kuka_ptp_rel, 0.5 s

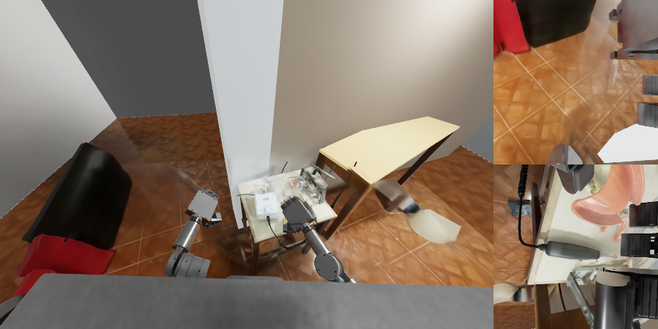R joints -111 109 -120 89 31 11 83, 464 -208 77, 28 -37 -88, -95 2 -31, 45, tips -58 -64 138, -73 -122 139, -44 -130 132, -5 -90 64. L joints -61 -115 -77 102 -135 -1 18, 430 229 154, -3 34 -94, 97 24 6, 75, tips -58 70 137, -72 151 129, -53 183 130, -11 105 32. Torso joints 32. Base. Camera 58 -1 807, 73 5 -68, 3 -100 -3

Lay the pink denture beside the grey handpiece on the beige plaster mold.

R: PTP_REL {A1 -0.91, A2 6.26, A3 1.05, A4 -3.39, A5 -1.46, A6 4.25, A7 -3.68}
R: GRIP(44.1)
L: GRIP(76.6)
